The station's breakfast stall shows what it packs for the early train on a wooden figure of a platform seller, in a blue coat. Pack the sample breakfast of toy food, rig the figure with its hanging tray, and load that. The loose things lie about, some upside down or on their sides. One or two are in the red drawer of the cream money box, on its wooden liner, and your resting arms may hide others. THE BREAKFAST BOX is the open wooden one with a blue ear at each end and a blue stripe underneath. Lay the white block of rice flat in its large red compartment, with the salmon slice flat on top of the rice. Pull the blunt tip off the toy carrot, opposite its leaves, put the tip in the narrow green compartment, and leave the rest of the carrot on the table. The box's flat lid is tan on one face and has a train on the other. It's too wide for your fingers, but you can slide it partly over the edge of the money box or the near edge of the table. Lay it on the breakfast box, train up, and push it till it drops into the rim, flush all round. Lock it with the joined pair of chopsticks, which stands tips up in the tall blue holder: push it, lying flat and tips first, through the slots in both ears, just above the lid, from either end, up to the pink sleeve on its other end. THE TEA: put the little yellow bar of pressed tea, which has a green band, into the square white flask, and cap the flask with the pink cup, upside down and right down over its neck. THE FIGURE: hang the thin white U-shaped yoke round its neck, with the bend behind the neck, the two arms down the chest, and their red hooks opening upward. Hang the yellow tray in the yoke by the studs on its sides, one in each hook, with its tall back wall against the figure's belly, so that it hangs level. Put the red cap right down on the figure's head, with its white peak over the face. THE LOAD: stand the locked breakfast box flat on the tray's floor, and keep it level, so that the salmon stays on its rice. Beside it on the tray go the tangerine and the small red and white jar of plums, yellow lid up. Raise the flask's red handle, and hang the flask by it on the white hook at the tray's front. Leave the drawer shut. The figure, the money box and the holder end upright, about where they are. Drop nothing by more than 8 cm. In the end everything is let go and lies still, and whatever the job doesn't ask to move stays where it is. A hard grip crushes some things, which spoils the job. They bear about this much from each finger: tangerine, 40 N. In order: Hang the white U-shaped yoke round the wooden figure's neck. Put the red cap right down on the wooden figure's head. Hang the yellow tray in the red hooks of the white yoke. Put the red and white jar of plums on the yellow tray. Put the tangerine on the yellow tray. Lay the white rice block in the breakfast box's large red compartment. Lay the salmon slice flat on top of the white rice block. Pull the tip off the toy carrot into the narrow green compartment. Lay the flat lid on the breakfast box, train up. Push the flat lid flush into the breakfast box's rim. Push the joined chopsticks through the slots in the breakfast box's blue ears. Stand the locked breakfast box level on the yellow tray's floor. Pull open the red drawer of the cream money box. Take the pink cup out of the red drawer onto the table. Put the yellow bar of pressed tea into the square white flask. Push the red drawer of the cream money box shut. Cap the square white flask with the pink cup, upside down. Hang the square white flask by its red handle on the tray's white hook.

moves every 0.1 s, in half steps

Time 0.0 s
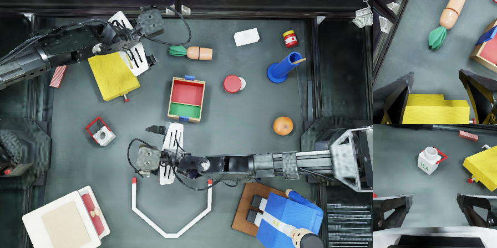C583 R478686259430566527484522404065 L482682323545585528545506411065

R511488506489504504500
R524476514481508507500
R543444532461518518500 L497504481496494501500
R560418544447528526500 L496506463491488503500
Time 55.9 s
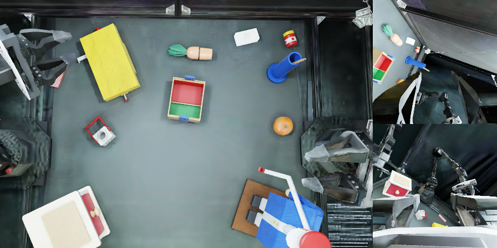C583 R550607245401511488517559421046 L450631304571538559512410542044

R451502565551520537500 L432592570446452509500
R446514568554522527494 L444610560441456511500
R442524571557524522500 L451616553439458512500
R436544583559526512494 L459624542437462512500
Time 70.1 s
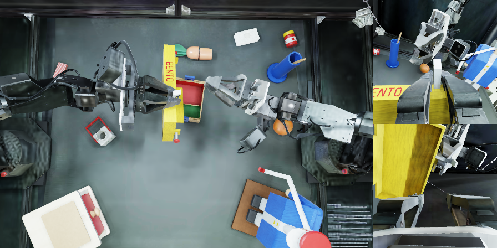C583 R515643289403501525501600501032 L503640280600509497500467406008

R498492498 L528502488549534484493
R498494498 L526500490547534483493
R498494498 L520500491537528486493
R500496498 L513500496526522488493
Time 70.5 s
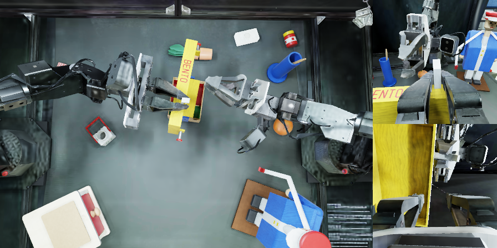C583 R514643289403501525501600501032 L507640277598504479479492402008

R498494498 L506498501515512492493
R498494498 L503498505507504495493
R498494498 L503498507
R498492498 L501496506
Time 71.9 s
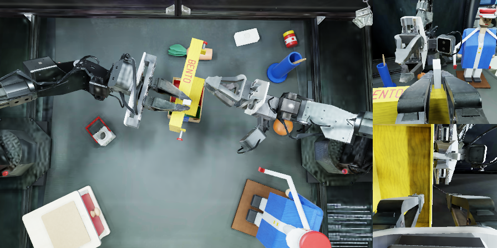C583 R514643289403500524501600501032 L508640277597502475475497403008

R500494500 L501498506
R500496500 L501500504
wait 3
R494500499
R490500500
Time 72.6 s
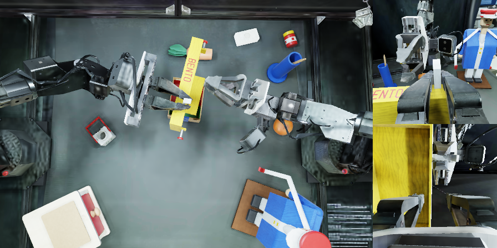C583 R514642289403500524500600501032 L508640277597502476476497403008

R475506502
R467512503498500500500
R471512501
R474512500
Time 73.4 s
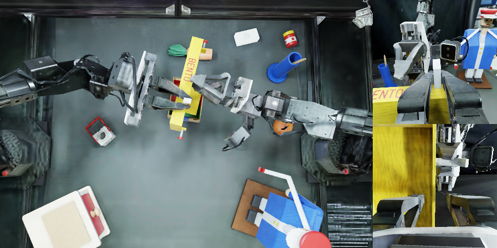C583 R506644290403500524499600499032 L508640277597502476476497403008

R484508499
R484510499
R488508500
R494506499
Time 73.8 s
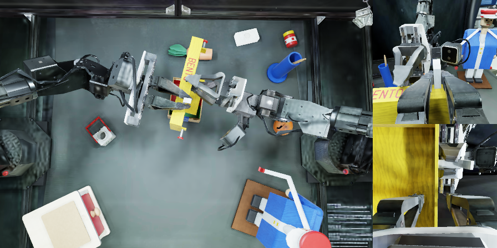C583 R504645290403500524500600499032 L508640278597502476476497403008

R498504500
R498504498
R498504500500500500468
R498504500500500500468
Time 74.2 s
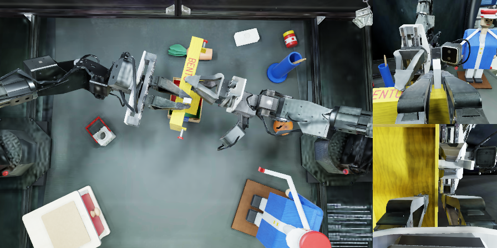C583 R504645290403500524499600499011 L508640278597502476476497403008

R498504500500500498482
R498506498
R500506498
R500506498
hold
R499504496
R500504498
R498506498
R498504498
R500504498
R498504498
R498504498
R498504498
R498504498
R498504498
R498504498 L500500500500500500507
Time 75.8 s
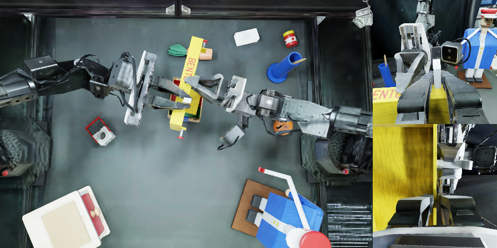C583 R504645291403500524499600499004 L508640278597502476476498403008

R498504498
R498504498
R498504498
R498504498
R498504498 L500500500500500500514
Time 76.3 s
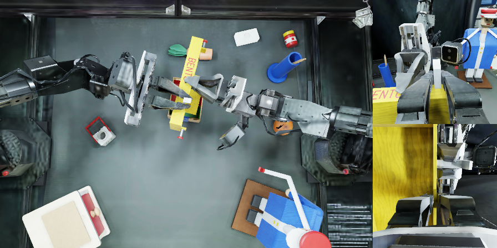C583 R504645291403500524499600499004 L508640278597502476476498403008

R498504498 L500500500500500500508
R501502496
hold
hold
hold
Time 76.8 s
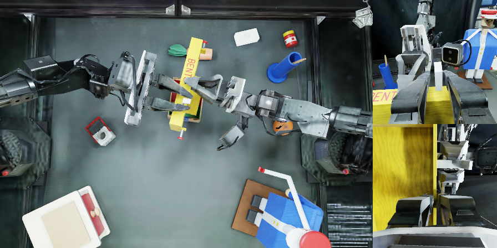C583 R504645290403501524501600498004 L508640278597502476476497403017

L498502498500500500510
L498500500500500500510
L498500500500500500507
L498502498
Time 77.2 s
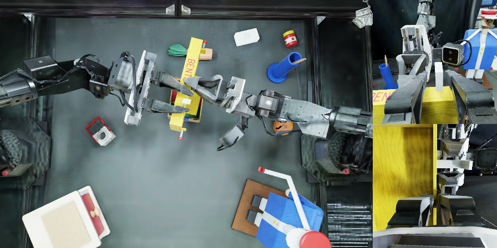C583 R503645290403501524501600499004 L508640278597502476476497403026

hold
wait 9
R500482486496498499497 L491500503
R499460471494496499497 L481500505
R497426443488492496497 L457500513
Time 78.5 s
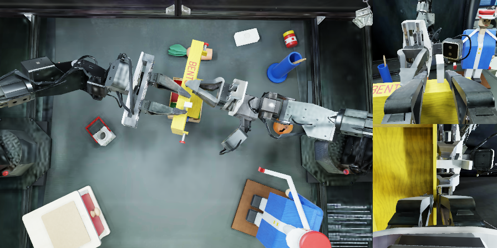C583 R504643287403504523503600497004 L506639277597501475475498403026

R494398426483488495497 L435502524
R498388400473484490497 L430512533499498504509
R503386383470482483497 L433522538499496506509
R512426376468482462497 L456510521497498504517
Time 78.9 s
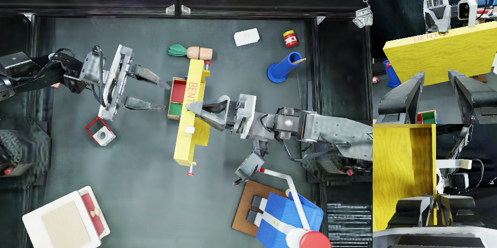C583 R504628273402513514511598485004 L496639280597501475475499403034

R517458373464484449497 L480506509498500502513
R524482380467486440497 L495506503498500502511
R529496385472488437497 L499506506498500502505
R533514398479490432497 L499506506
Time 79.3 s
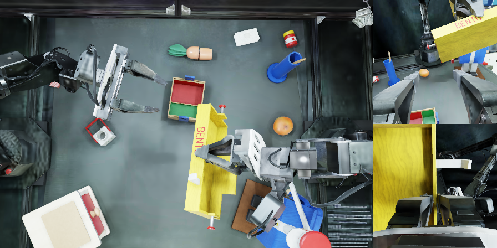C583 R510624248414551497549581468004 L494639280597501475475499403050

R532532404483492428497 L499506508
R532558418490496427497 L499508508
R530580428496498426497 L499506508
R526606443502498427497 L501506508
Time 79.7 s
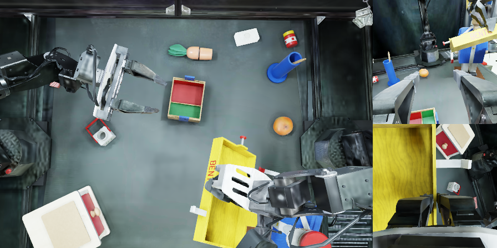C583 R516636234445583491580550466004 L494639280597501475475499403050

R524620453508498428497 L499506508
R525630460512500429497 L499506508
R525630461514500429497 L501506508
R520606467514500441497 L499506508
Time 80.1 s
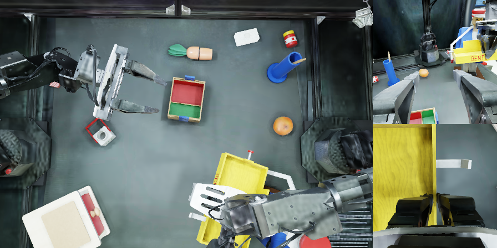C583 R520656228480598496593518468004 L494639280597501475475499403050

R516580474512500453497 L501506508
R509540485506500475497 L499506508
R503514494502500488497 L501506508
L501506508
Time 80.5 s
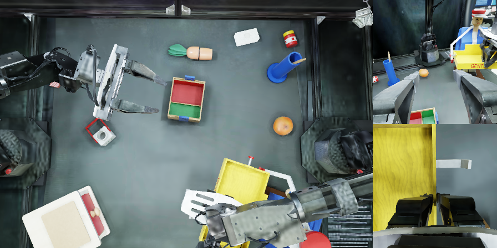C583 R522666224499600501595501469004 L494639280597501475475499403050

L499506508
R498496502 L499508508
R498496502 L501506508
L501506508
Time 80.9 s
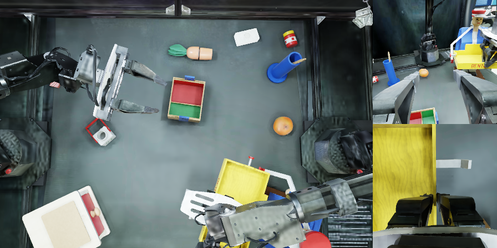C583 R522666224500600501595501468004 L494639280597501475475499403050

L499506508
L501506508
L501506508
L499506508
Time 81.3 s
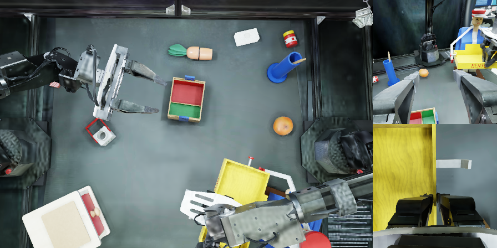C583 R522666224500600501595501468004 L494639280597501475475499403050

L499506508
L499506508
L499506508
L499506508
L501506508
L501506506
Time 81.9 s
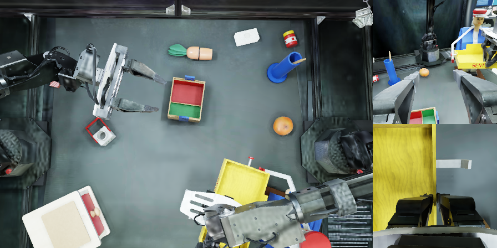C583 R522666224500600501595500468004 L493639281597501475475498403050

L502504502
L502504502
hold
hold
L502504502
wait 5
R502502498502502502497
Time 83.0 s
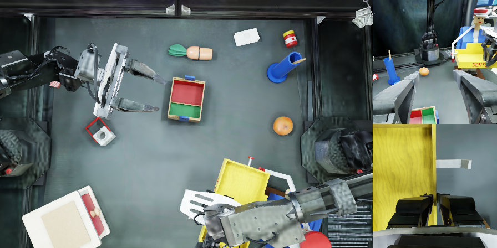C583 R522666224500600501595500468004 L493640281597501475475498403050

R507504495
R516510490501502504497
R529516485
R535514482
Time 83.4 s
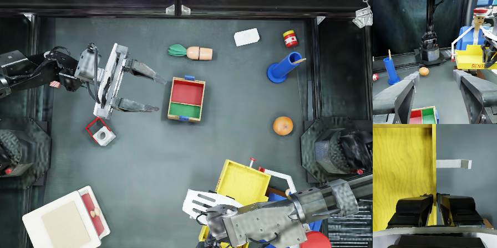C583 R524669224499600501594502466004 L493640281597502475475498403050

R533514483
R528512488
R524510490
R524506492
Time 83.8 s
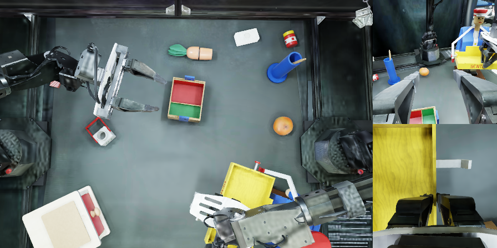C583 R527671222498600501594502466004 L493640281597501475475498403050

R522508491
R522508491
R519504493
R517504493
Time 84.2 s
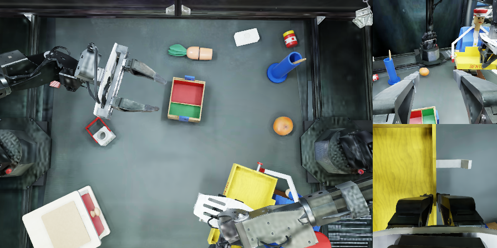C583 R529673221498600501594502466004 L494640281597501475475498403050

R517504493
R515502494
R513498496
R511498498
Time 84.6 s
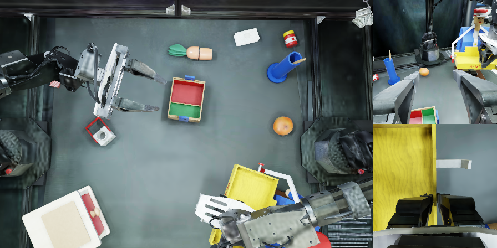C583 R530673221498600501594502466004 L494640281597501475475498403050

R509498495
R509498495
R509498495
R509498495
R509498495
R509498495
R509498495
R509498497
R506498499
R506500499
R506500499
R506498499
R506498499
R505498497
R506498499
R506500499
R506500499
R506498499
R506498499
R506498499
R505498497
R505498497
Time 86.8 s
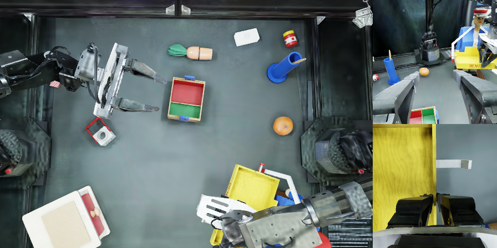C583 R530673221498600501594502467004 L494639281597501475475498403050

R504500499
R504500499
R504498499
R509500497502500502497
R509500495
R513500494
R515502492
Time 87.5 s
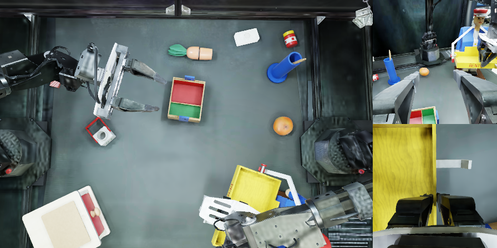C583 R531673220497600502594504467004 L494639281597501475475498403050

R517502493
R520502491
R517502493
R500500500
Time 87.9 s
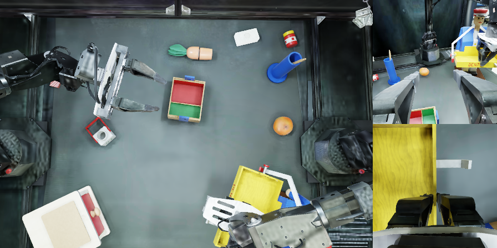C583 R533673220495600502594505466004 L494639281597501475475498403050

R500500500500500500497
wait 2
R500502500
R498504498
R498510498500498498497
R498514500
R498520500
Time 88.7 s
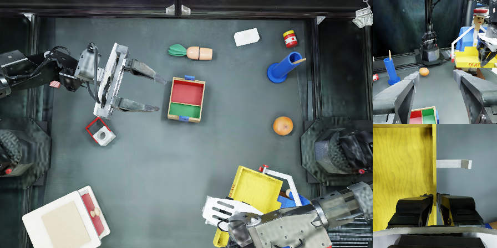C583 R532673220495600502594506466004 L494639281597501475475498403050

R498524500
R502526500
R502526500
R502526500
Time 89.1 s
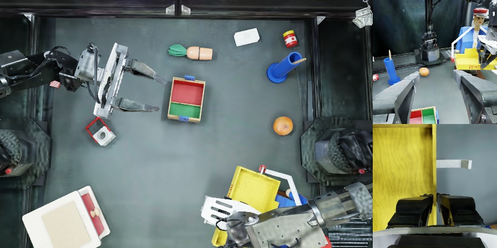C583 R532676220495600502594506466004 L494639281597501475475498403050

R502526500
R504528503
R504528503
R504526503
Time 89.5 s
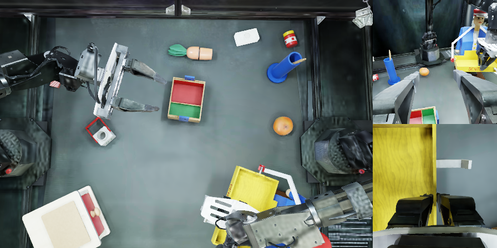C583 R532678220495600501594506466004 L494639281597501475475498403050

R504526503
R502528500
R502524500
R500500500500500500497
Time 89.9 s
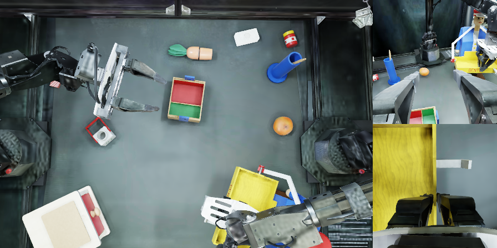C583 R532680219495600501594505467004 L494639281597501475475498403050

R500500500
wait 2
R500502500500500500514
R500502500500500500505
hold
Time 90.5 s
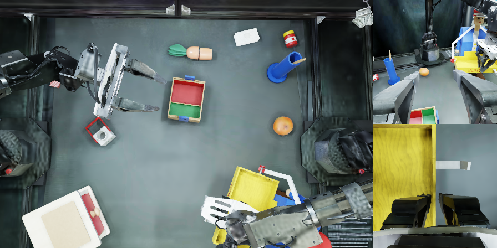C583 R532680219495600501594505467011 L494639281597501475475498403050

hold
hold
hold
hold
R500502500500500500513
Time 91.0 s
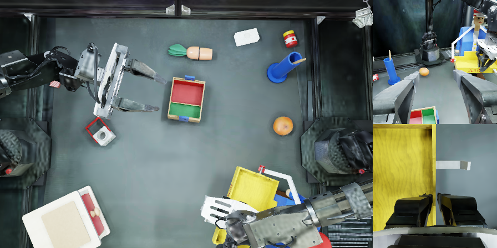C583 R532680219495600501594505467009 L494639281597501475475498403050

R500502500500500500513
R502502502500500498508
hold
hold
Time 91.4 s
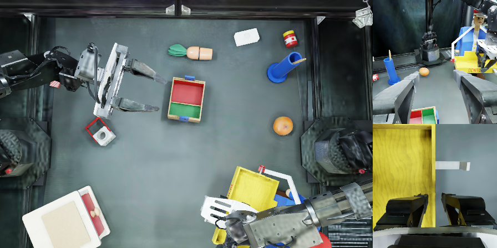C583 R532680219495600501594505467019 L494639281597501475475498403050

hold
hold
R500502500500500500505
R500502500500500500505
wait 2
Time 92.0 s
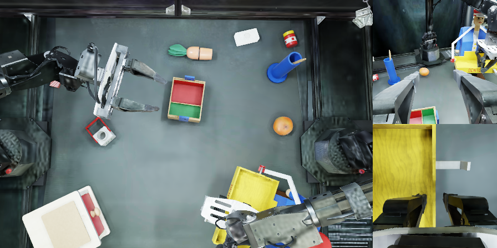C583 R532680219495600501594505467024 L494639281597501475475498403050

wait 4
R500488500
R500474500
R500446498
R496422499
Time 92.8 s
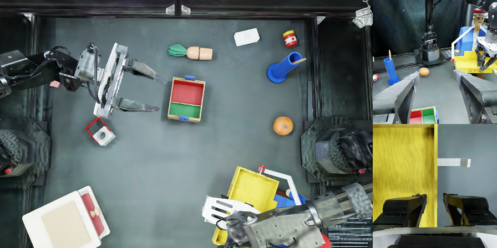C583 R533676220497600502594504467024 L494639281597501475475498403050

R472404522492514513500
R450398544486528522500
R426402581481542529500
R416406602478550533500
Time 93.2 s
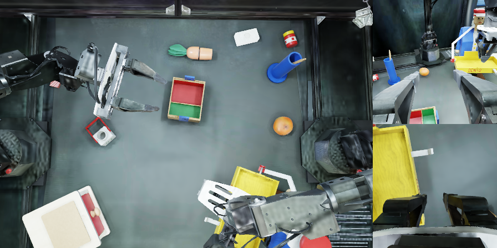C583 R527663226488599497589509455024 L494639281597501475475498403050

R426414617478556535507
R436418627478558537507
R461428636480558535506
R478434642482560534500
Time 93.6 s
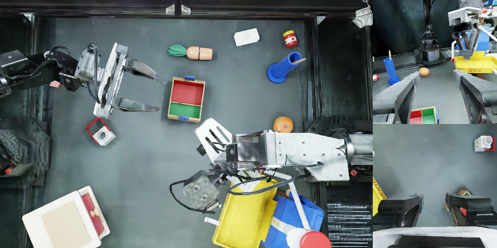C583 R516651249467594493565517426031 L494639281597501475475498403050

R506450645483560528500
R525466646484560522500
R545478645487560518500
R558488641487558516500
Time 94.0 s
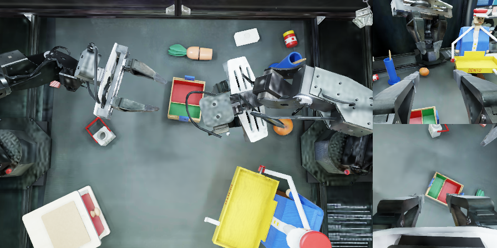C583 R521644279452588502526516405032 L494639281597501475475498403050

R565492636489558514506
R566496639489560514506
R567498637491560515505
R568498639491560517500
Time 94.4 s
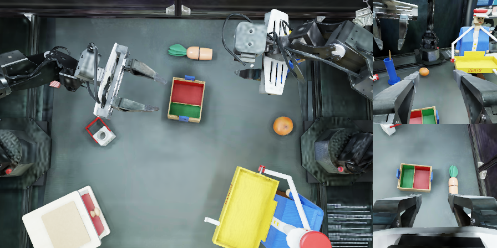C583 R533644304448584515489511401039 L494639281597501475475498403050

R571500637493558517500
R574506638491558515500
R582522627490558513505
R588540618486558512505
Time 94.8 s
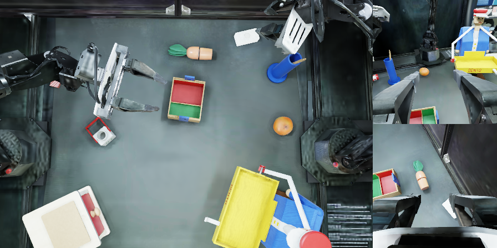C583 R548645328450581530454504411042 L494639281597501475475498403050

R596568595480556509505
R603586578477554506500
R603606550471550503500
R601614527469548501500
